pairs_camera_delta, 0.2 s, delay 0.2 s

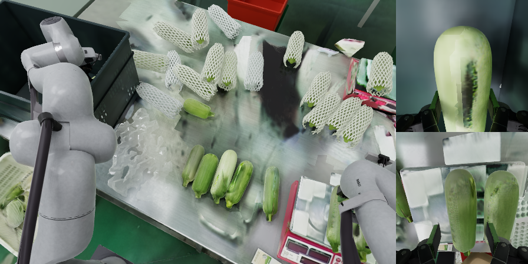R 494 225 806, 1 48 88, 92 34 -19, 72. L -472 -170 1106, 2 56 83, 94 28 -22, 68. Camera 1032, 0 -48 -88

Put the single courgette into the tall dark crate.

R: position x=-4 y=+18 z=+37 rotation rx=+0.0 ry=-0.5 rz=-0.9 grip=+1 | L: position x=+0 y=+0 z=+0 rotation rx=+0.1 ry=+0.0 rz=+0.0 grip=-41
